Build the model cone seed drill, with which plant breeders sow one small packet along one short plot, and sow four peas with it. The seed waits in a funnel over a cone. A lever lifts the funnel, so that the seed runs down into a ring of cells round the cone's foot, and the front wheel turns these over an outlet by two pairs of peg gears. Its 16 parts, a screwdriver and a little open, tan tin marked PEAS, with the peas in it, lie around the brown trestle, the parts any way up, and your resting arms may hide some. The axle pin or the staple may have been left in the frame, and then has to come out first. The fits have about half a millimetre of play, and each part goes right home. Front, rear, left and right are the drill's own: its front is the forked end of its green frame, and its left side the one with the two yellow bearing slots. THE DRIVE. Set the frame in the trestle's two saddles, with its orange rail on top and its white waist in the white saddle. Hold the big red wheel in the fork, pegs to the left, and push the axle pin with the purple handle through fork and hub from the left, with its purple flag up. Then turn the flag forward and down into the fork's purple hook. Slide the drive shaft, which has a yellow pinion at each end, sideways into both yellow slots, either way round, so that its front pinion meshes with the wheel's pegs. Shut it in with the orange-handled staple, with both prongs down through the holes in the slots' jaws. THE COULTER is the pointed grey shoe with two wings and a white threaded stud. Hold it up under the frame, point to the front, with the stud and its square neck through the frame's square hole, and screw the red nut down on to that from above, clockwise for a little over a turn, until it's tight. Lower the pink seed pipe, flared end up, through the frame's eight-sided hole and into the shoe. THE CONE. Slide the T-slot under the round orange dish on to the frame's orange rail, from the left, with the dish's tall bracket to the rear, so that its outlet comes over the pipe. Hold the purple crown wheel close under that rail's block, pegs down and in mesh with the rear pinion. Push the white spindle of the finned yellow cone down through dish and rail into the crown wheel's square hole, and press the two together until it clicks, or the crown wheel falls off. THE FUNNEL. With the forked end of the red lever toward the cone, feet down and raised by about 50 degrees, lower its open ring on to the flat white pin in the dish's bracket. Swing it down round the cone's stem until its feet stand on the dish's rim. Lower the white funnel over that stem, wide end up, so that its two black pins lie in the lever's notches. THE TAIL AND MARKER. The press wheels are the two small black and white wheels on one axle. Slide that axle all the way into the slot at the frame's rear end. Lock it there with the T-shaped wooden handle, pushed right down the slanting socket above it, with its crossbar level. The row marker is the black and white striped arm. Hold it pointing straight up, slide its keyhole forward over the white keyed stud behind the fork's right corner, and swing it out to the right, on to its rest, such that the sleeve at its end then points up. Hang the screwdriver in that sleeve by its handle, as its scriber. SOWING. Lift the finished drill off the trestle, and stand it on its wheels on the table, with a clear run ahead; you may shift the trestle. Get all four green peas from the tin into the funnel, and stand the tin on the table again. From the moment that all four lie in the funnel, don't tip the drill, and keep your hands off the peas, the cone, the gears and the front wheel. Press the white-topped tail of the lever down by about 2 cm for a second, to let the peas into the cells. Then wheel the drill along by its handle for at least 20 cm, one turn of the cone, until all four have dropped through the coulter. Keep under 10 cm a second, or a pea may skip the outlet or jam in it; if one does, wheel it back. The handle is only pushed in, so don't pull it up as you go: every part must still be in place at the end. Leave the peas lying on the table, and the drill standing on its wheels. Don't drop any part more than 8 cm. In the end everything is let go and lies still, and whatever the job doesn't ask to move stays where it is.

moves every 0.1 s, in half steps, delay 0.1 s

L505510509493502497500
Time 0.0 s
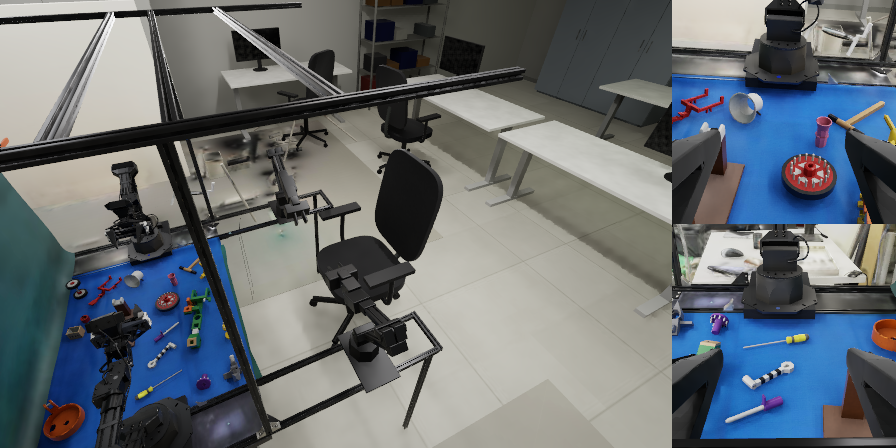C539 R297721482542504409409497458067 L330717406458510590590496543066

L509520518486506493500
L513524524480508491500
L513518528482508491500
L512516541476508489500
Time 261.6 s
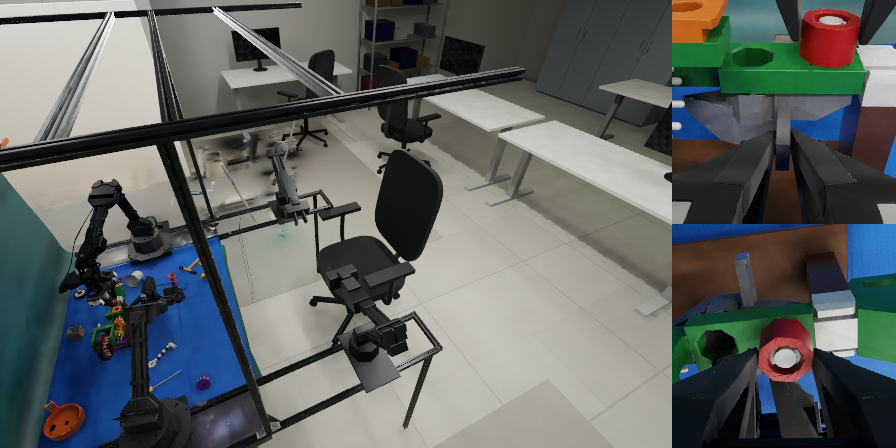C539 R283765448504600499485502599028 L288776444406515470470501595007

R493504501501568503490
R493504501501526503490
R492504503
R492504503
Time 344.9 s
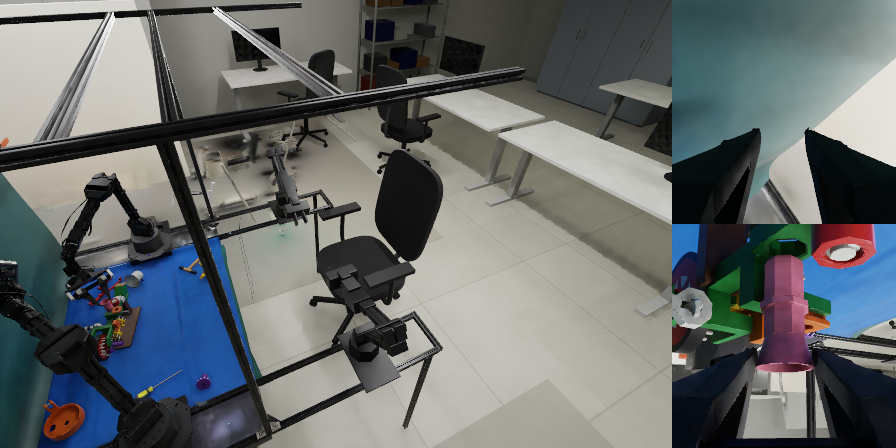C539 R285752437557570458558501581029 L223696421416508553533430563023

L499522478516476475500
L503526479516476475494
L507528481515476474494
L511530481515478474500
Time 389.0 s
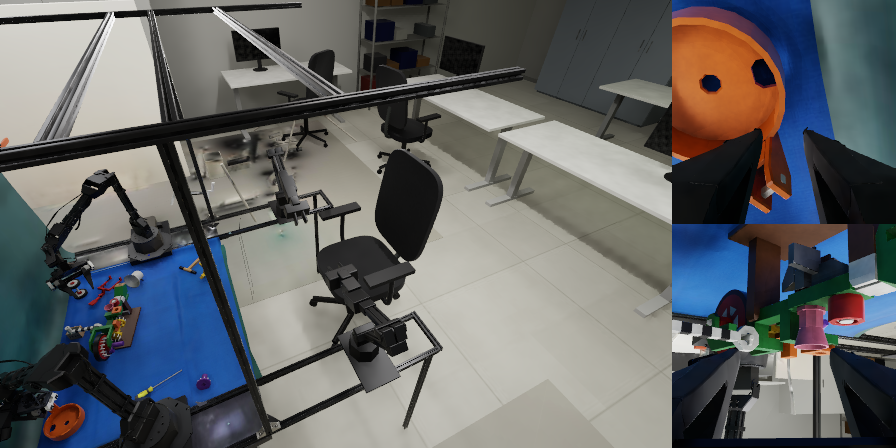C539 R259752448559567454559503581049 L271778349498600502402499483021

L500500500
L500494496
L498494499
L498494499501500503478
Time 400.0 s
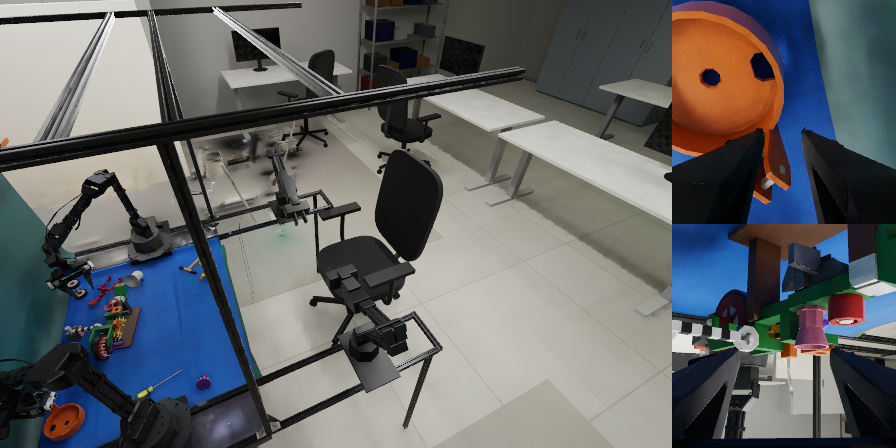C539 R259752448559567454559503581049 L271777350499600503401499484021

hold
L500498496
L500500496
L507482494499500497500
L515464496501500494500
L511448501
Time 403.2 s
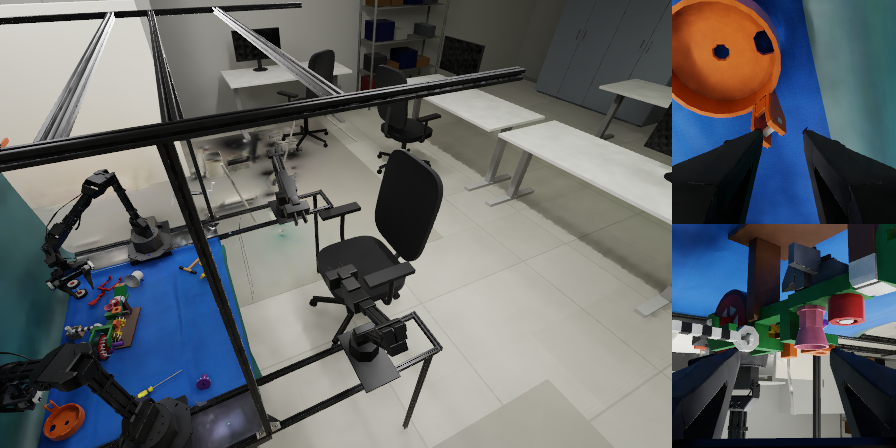C539 R259752448559567454559503581049 L272763349496600503401497484021

L519538491498498499500
L514548484498496495500
L514548484498496495500
L513534486498496495500
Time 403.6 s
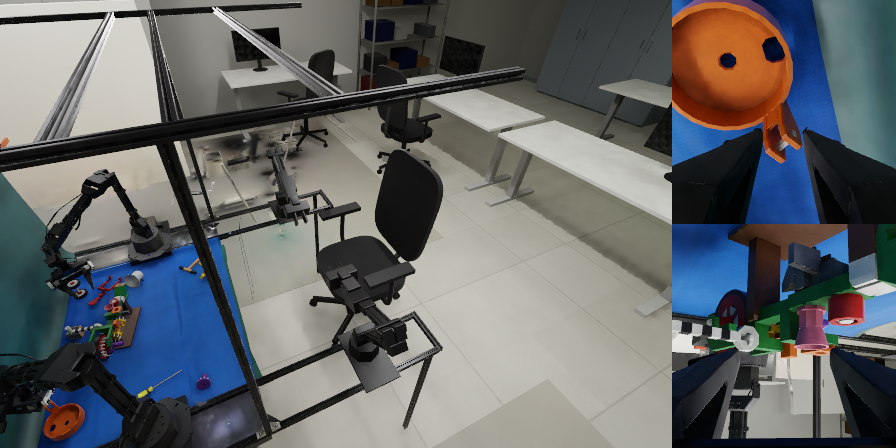C539 R259752448559567454559503581049 L274768349494600503401495485021

L503528488498496495500
L500526491498496495500
L495524491500496496500
L493518492
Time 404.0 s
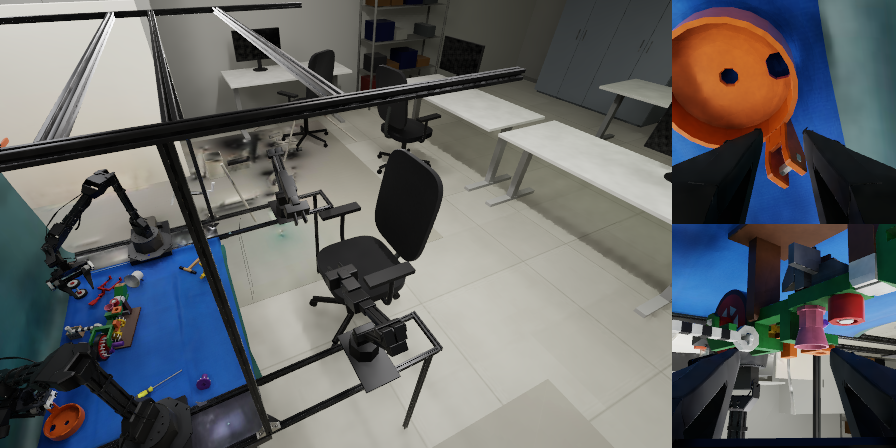C539 R259752448559567454559503581049 L274773348497600502401498485021

L489516490499496497500
L487512494
L487512494
L490508493
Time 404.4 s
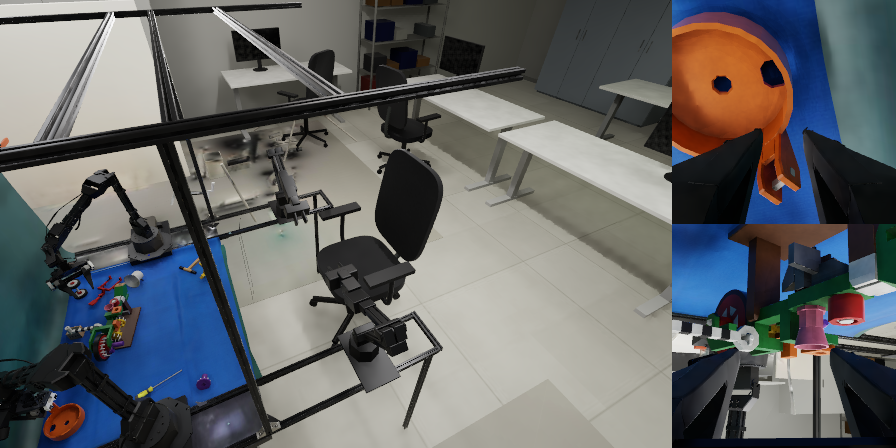C539 R259752448559567454559503581049 L272776348499600501401499484021

L494504493
L496500494
L497498492
L499498493
L499498493
L499498493
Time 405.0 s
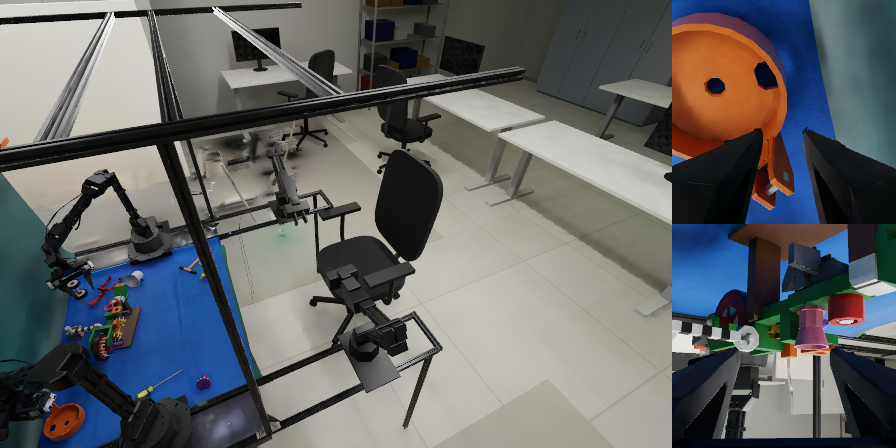C539 R259752448559567454559503581049 L272776348499600501401499484021

L500498496
L498498499
hold
L496510500
L493522501501498503500
L494536499
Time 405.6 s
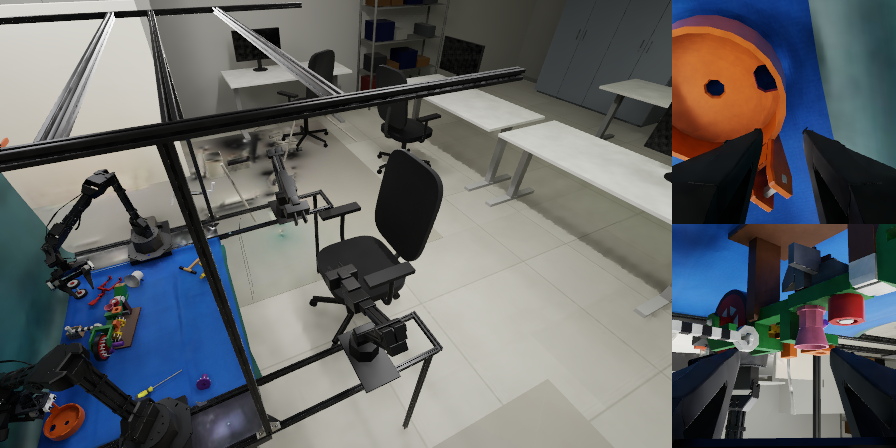C539 R259752448559567454559503581049 L272776348499600502402499482021

L495548497500500500500
L500500500
L500500500
hold
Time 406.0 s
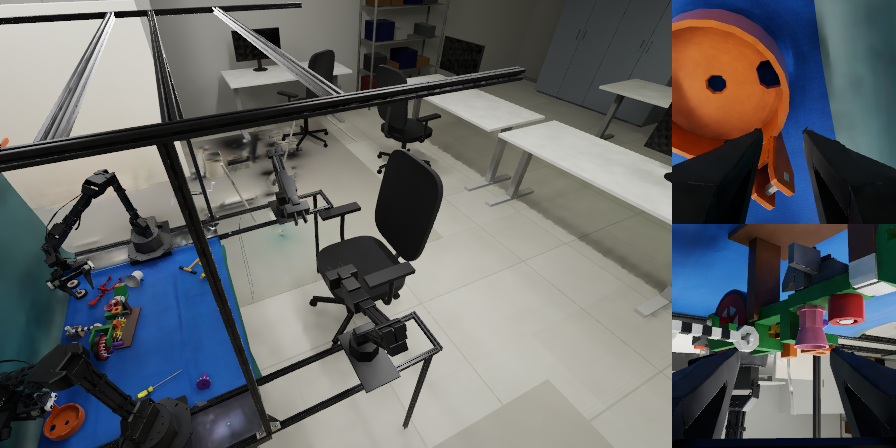C539 R259752448559567454559503581049 L272777348499600502402499481021

hold
L499502502500500500479
L499502502500500500479
L499502502500500500491
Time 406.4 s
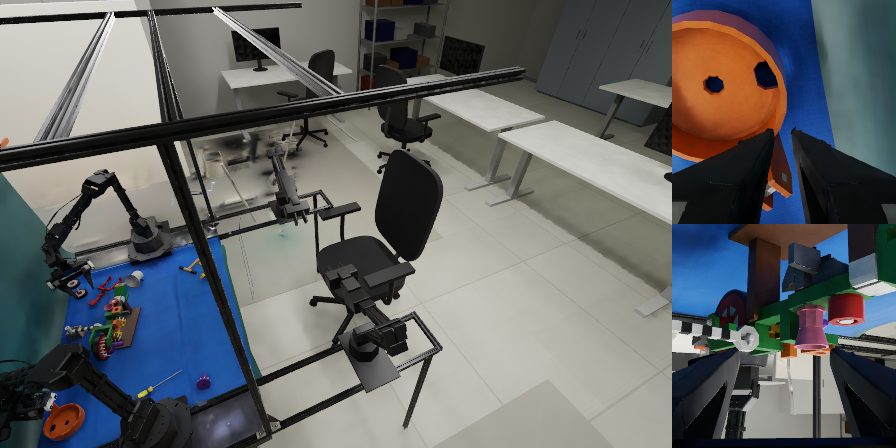C539 R259752448559567454559503581049 L272777348498600502402499481000

hold
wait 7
L500500500500500500522
L500500500500500500522
L502500501500500500515
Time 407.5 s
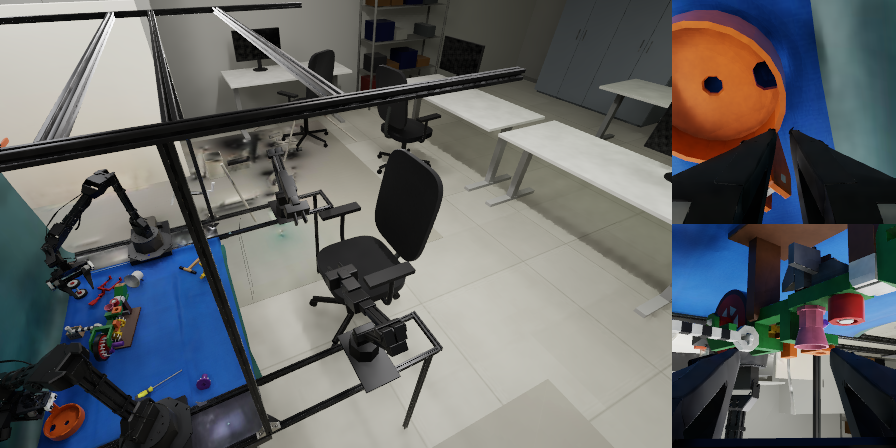C539 R259752448559567454559503581049 L272777348498600502402498481013

hold
hold
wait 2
L507488499500500496500
L512474497499500493500
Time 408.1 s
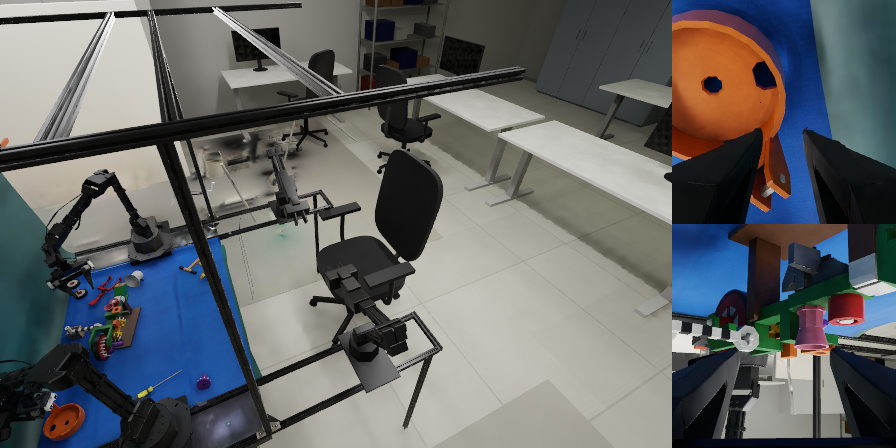C539 R259752448559567454559503581049 L272777348498600502402499481021

L509456500
L502438501
L493434501501500507500
L486438502502500510500
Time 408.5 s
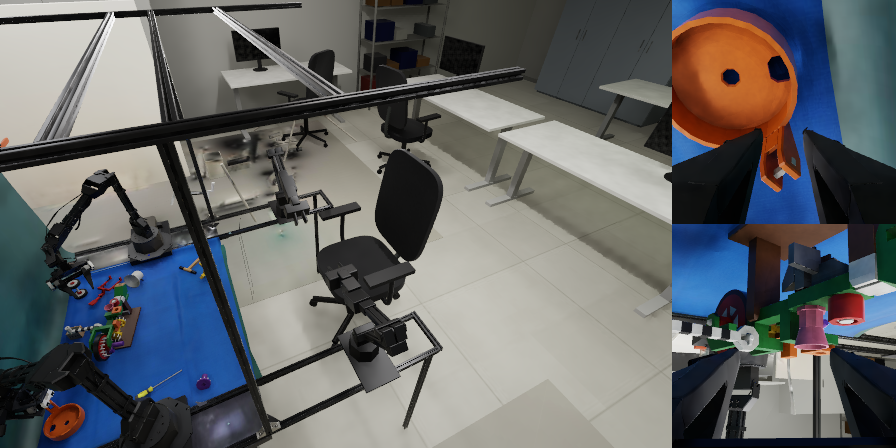C539 R259752448559567454559503581049 L273771348502600501402502481021

L490460502501500507500
L495476502
L497486501
L499488502
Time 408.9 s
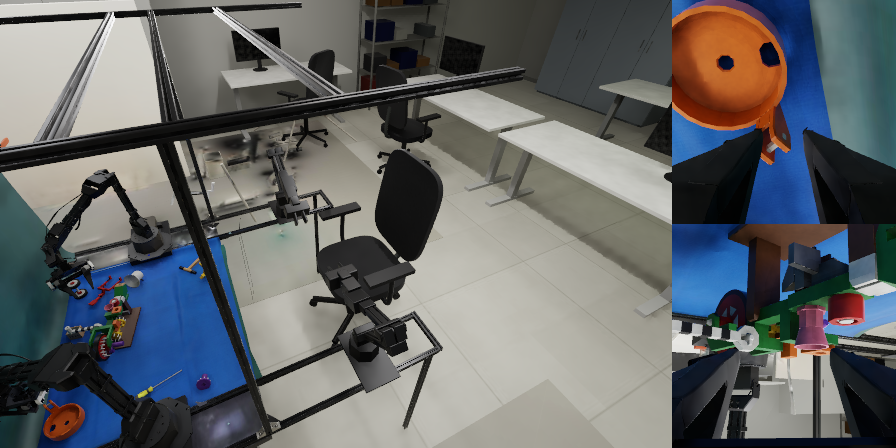C539 R259752448559567454559503581049 L272766348499600501402500481021

L499488502
L498488499
L497492501
L499494502
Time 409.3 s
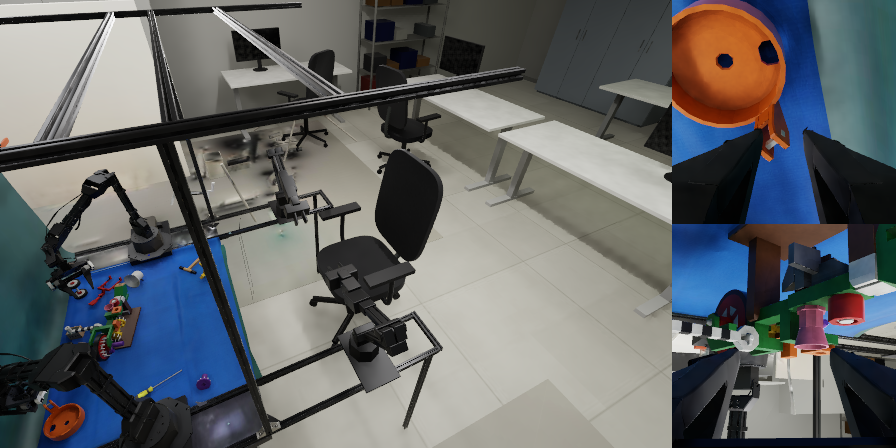C539 R259752448559567454559503581049 L272765348499600502402499481021

hold
hold
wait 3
L512502503502504505500
L523502508502506510500
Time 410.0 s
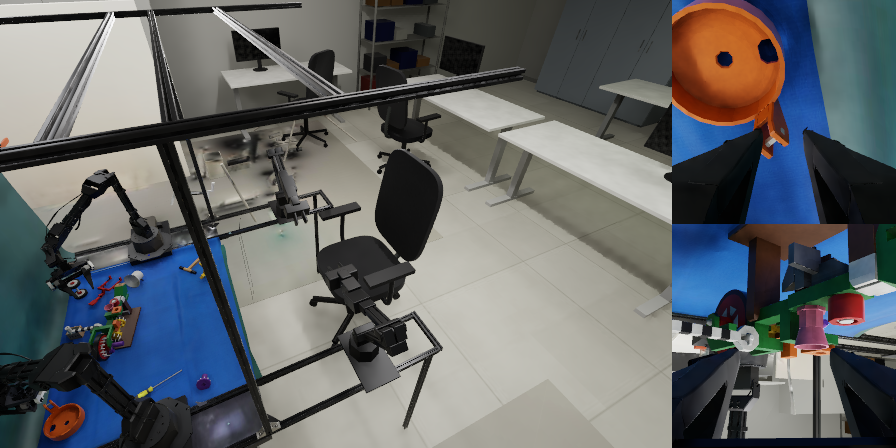C539 R259752448559567454559503581049 L272764348498600502402498481021

L525528503500504504500
L521550497499502497500
L516558490499502493500
L513556486498500490500
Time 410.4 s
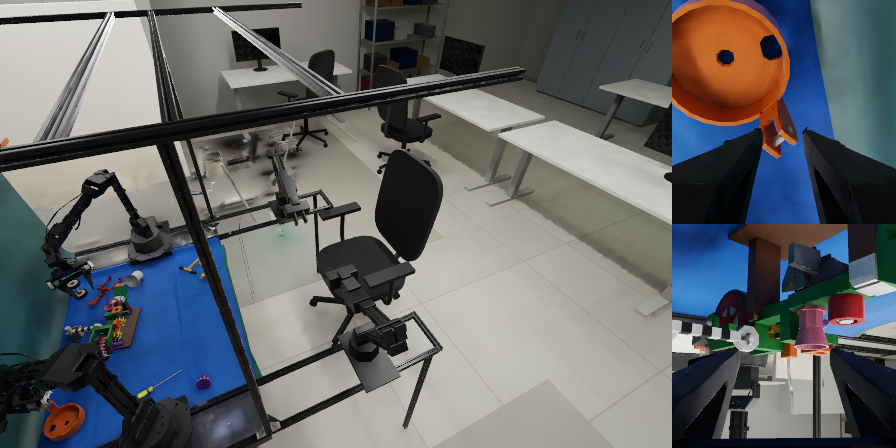C539 R259752448559567454559503581049 L274767349493600503402494482021

L512544488498500490500
L508536488500500491500
L502536492500500491500
L498534490500500491500
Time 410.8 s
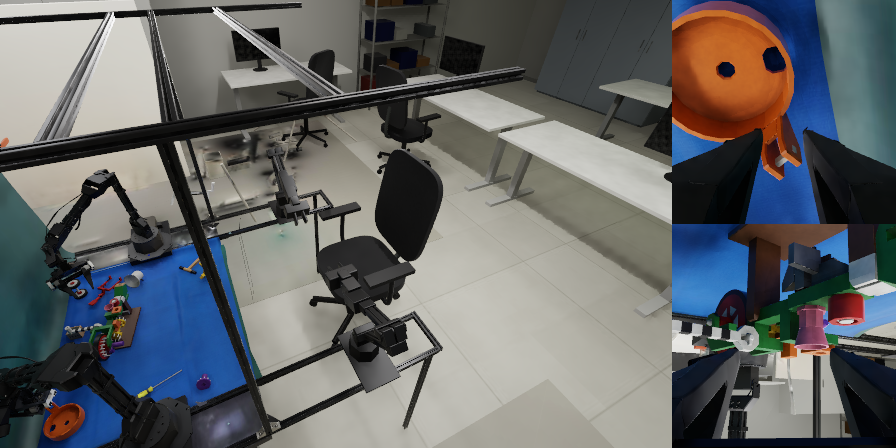C539 R259752448559567454559503581049 L274771349495600503402496482021

L494530493499500493500
L492524494
L490524493
L490524493
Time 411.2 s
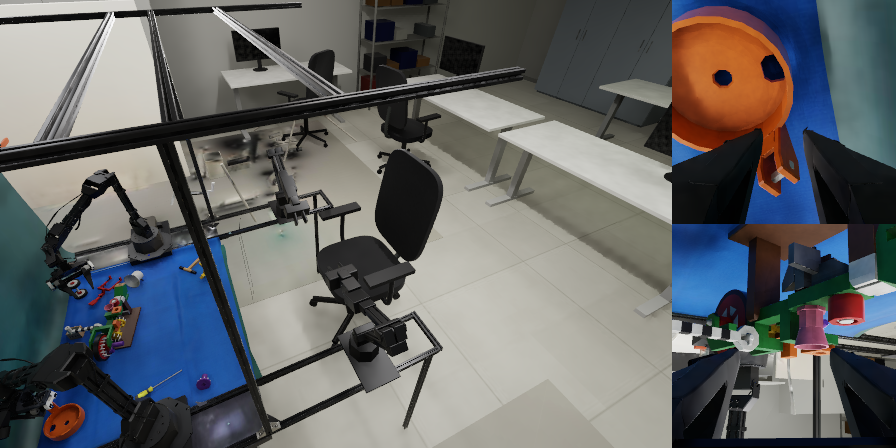C539 R259752448559567454559503581049 L273774348498600502402498482021

L494518493
L499514493
L499512493
L501512494
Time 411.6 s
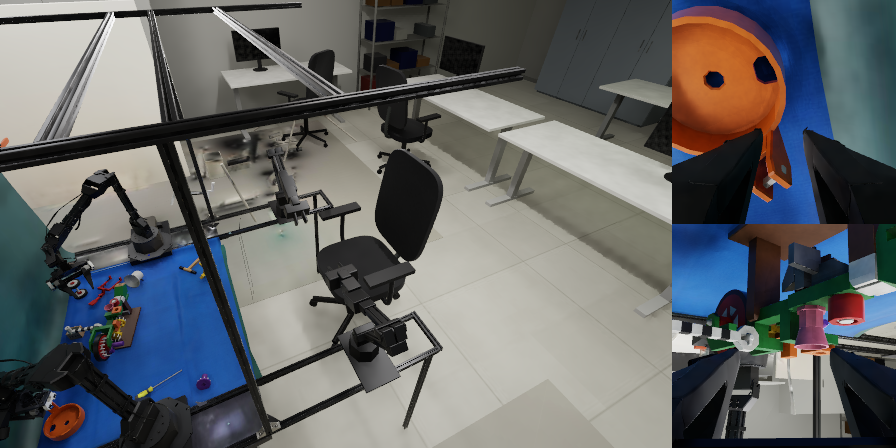C539 R259752448559567454559503581049 L271775348498600502402498482021

L502512492
L502512492
L501508494
L502506496
L502506496
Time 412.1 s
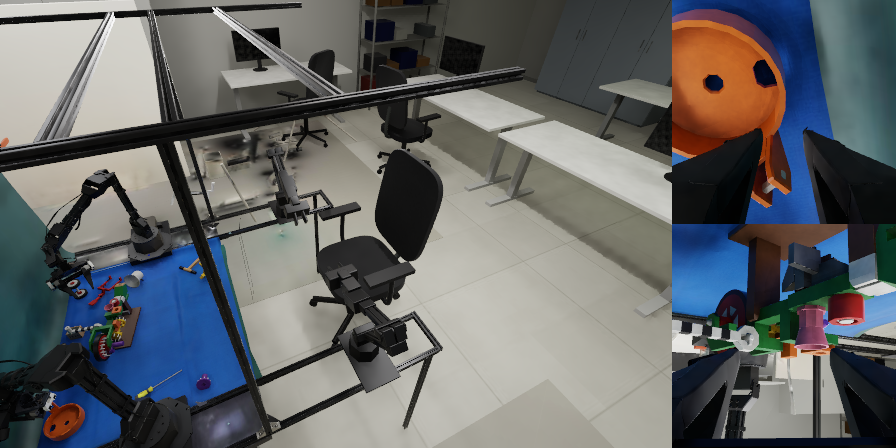C539 R259752448559567454559503581049 L272776348499600502402499482021

L499504497
L502504496
L499502497
L499502497
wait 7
L495514496
L493524497499500502500
L494538495
L500500500500500500500
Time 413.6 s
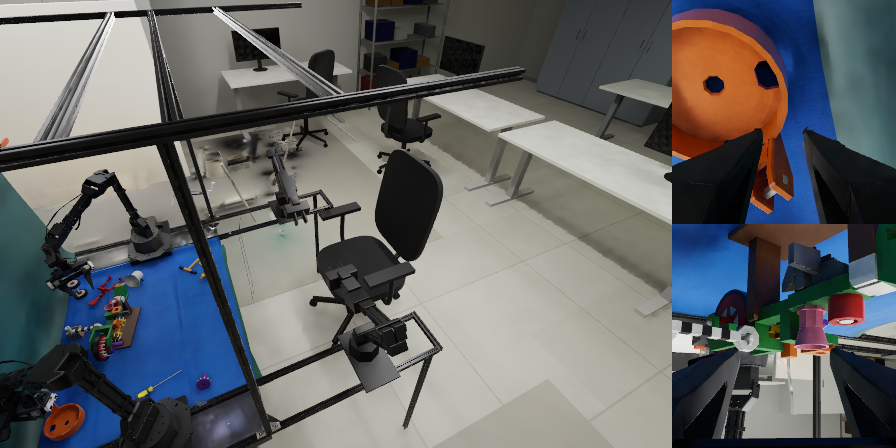C539 R259752448559567454559503581049 L272778349499600503402500483021

L500500500
hold
hold
L499498502501500503479
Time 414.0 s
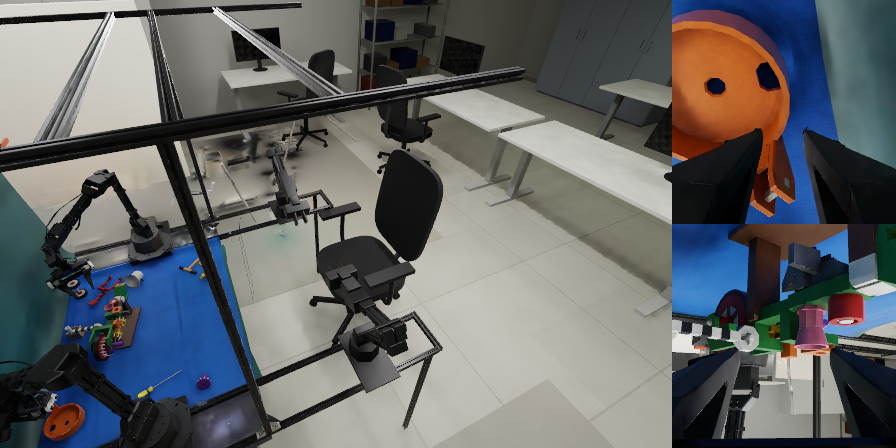C539 R259752448559567454559503581049 L272778349500600503402500482021

L499498502501500503479
L501498503500500500491
hold
hold
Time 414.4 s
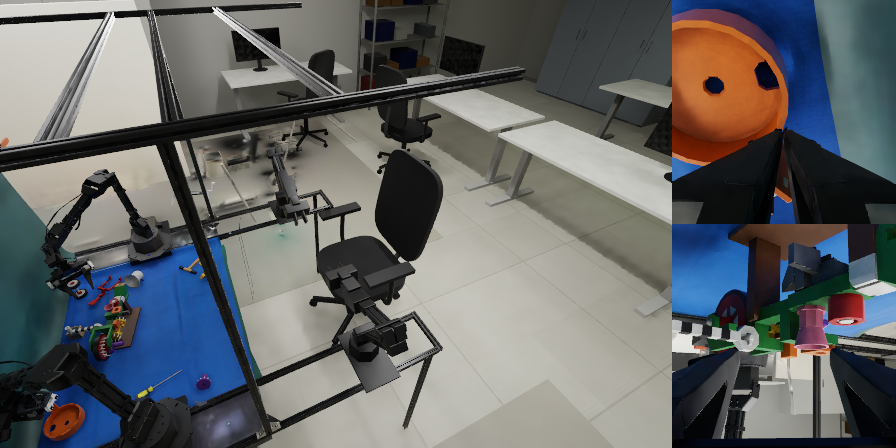C539 R259752448559567454559503581049 L272778349500600503402500482000

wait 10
L500498500500500500522
L500498500500500500522
L500498500502500501515
hold
hold
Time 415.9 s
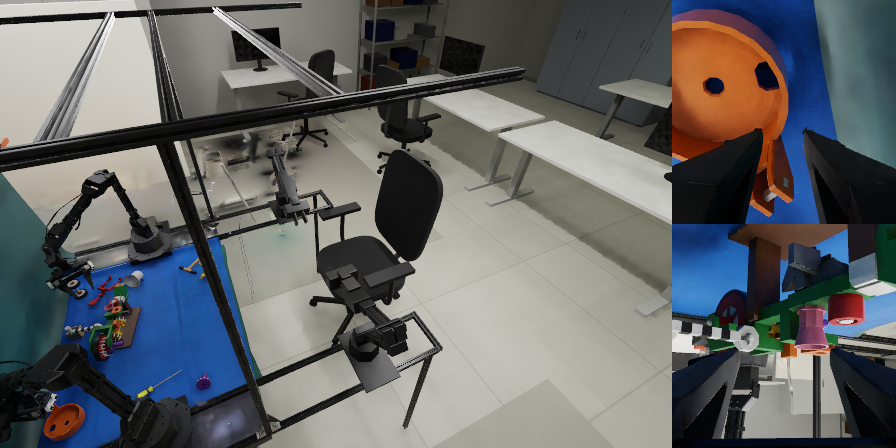C539 R259752448559567454559503581049 L272778349500600503402500482021

hold
hold
L507486499499500497500
L513472500498500495500
L509454500
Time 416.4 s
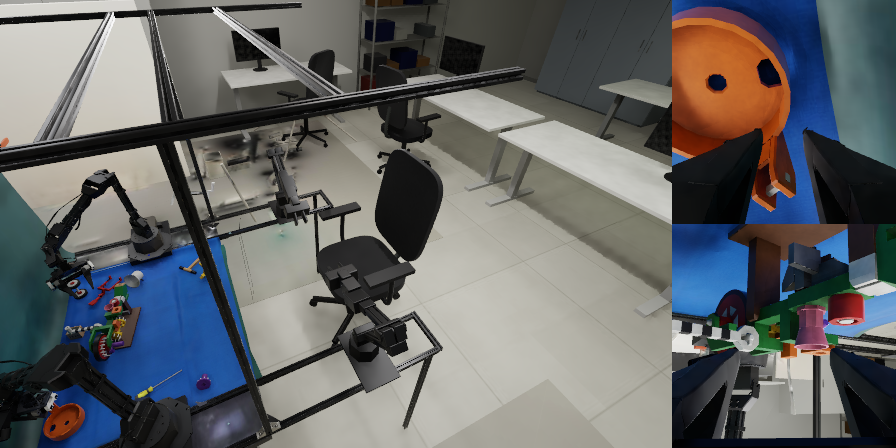C539 R259752448559567454559503581049 L273777349500600503402501483021

L501442498
L489442499500500504500
L482446500500500509500
L487466500499500506500
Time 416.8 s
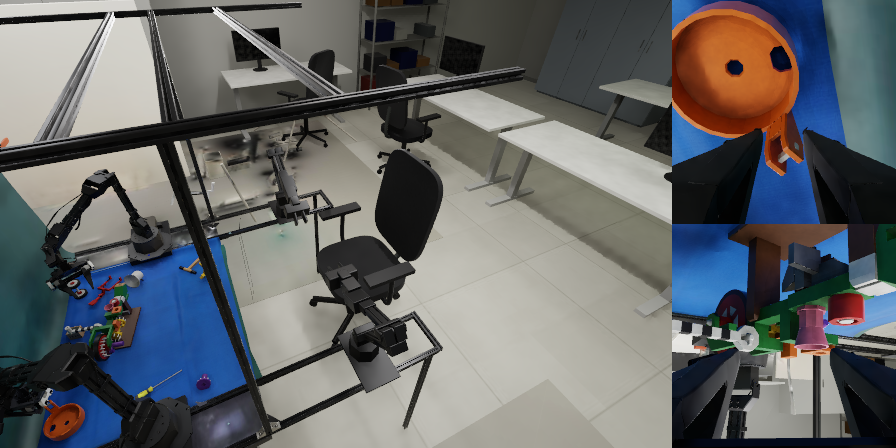C539 R259752448559567454559503581049 L273768349501600503401501483021

L492482498
L494494499
L494496499
L494498499
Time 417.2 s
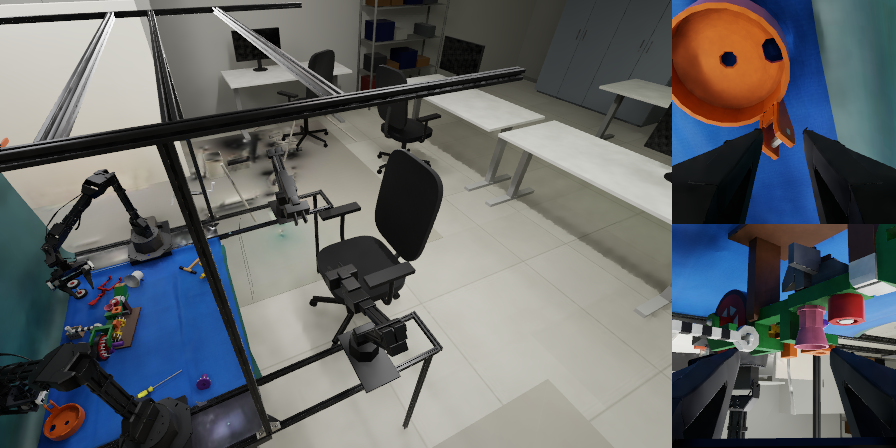C539 R259752448559567454559503581049 L272765349499600503401500483021

L496498500
L496498500
hold
hold
hold
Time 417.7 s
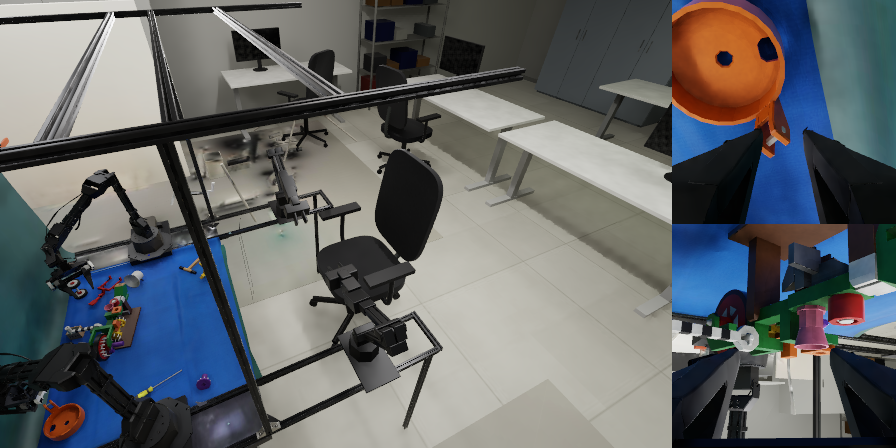C539 R259752448559567454559503581049 L272764349498600502401499483021

hold
L513502506500502504500
L524502509502504510500
L525522503502502505500
L519542491501498498500
L515552487499496493500
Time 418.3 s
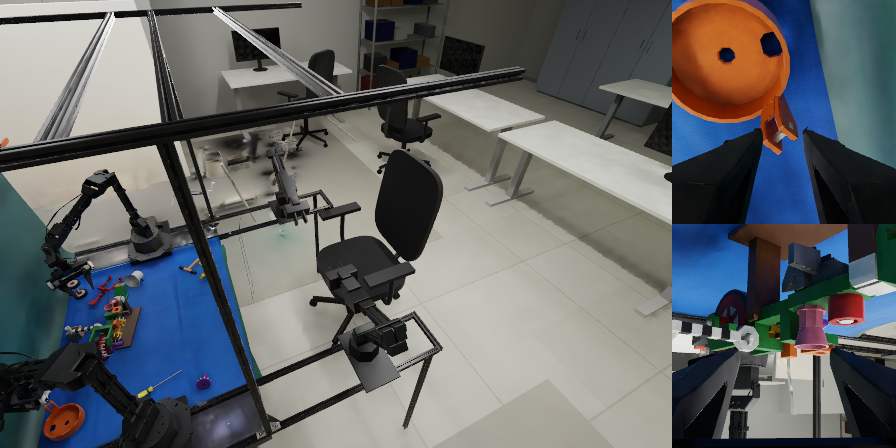C539 R259752448559567454559503581049 L274766350494600503401494484021

L513552486499496493500
L513540486499498493500
L505534489499498493500
L500530491499498493500
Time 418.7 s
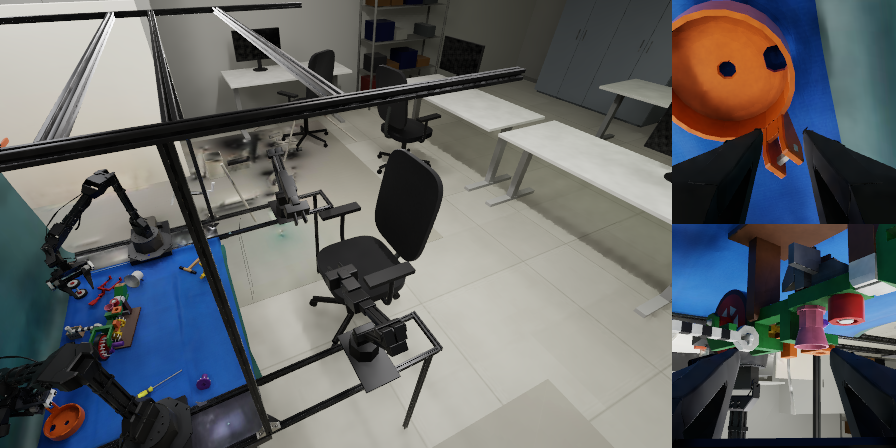C539 R259752448559567454559503581049 L274771349495600503401496483021

L497528492499498493500
L493524492
L488522492
L490520493
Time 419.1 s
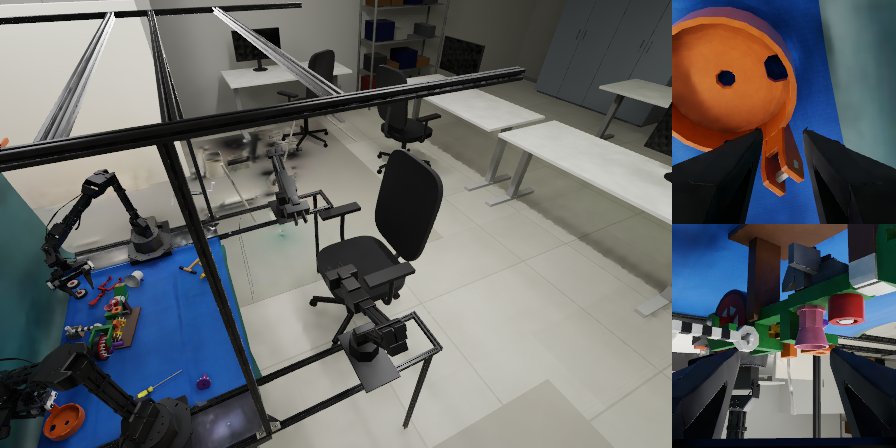C539 R259752448559567454559503581049 L273774349498600502401498483021

L490518493500498496500
L494514493
L497510492
L502508492
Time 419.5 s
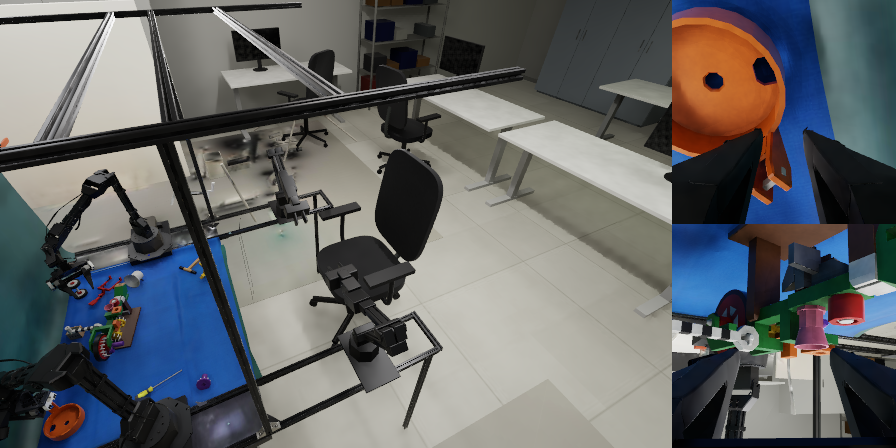C539 R259752448559567454559503581049 L271776348499600502401499483021

L501506494
L501508494
L501506494
L500502496
L498502495
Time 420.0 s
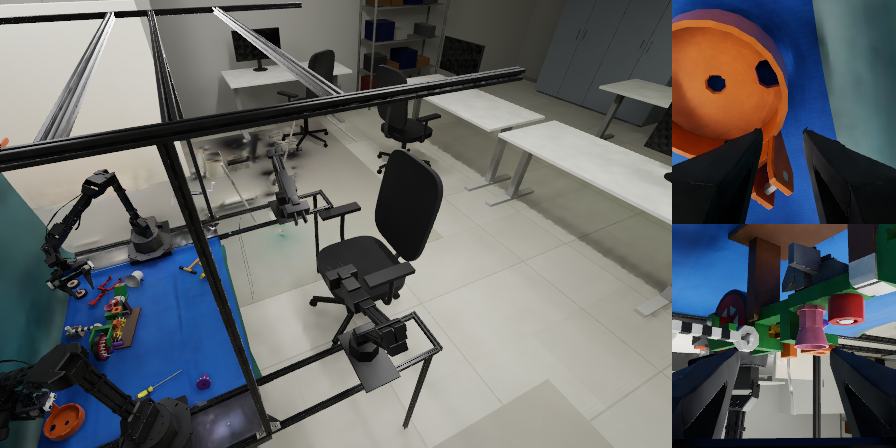C539 R259752448559567454559503581049 L272777348500600502402500483021

L500502496
L498500495
L498500495
L500500496
L497500496
L497500496
L500500496
L497500496
L500500496
L495504496
L494508495498500504500
L490516493
L490526493499500506500
L491536491
L500500500500500500500
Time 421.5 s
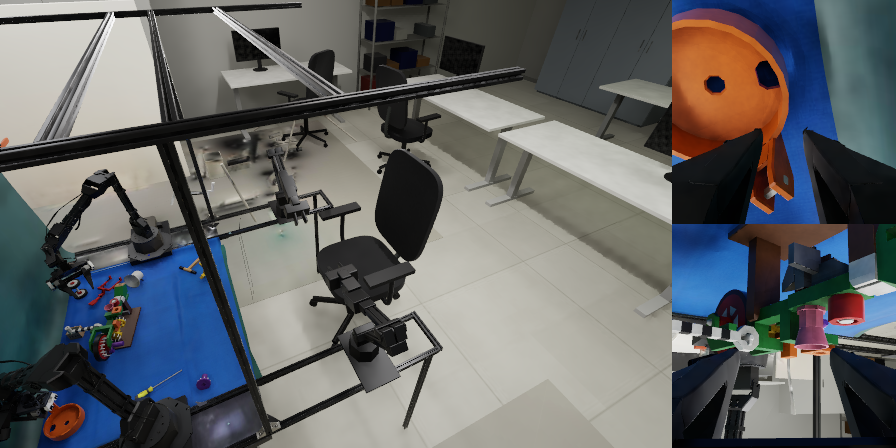C539 R259752448559567454559503581049 L272778349500600503402500482021

L500500500500500500500
L492492503
L494490508
L495490506499502502479
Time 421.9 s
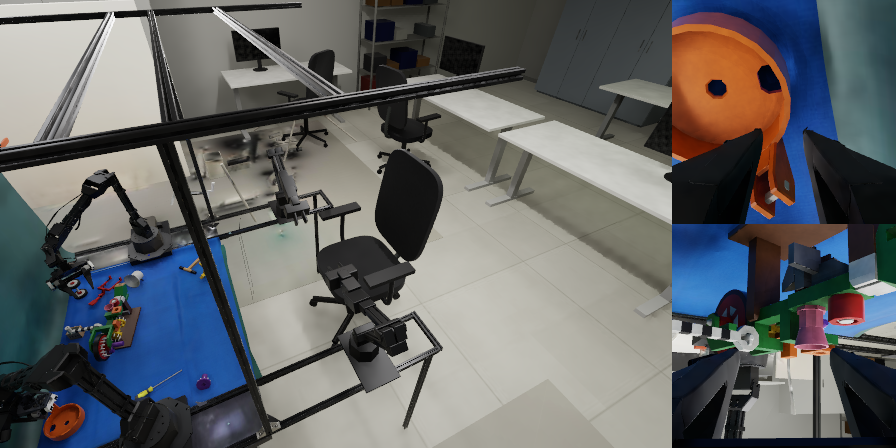C539 R259752448559567454559503581049 L272778348501600503402501481021

L495492506501502503479
L495492506501502503491
L495492506
L495494506
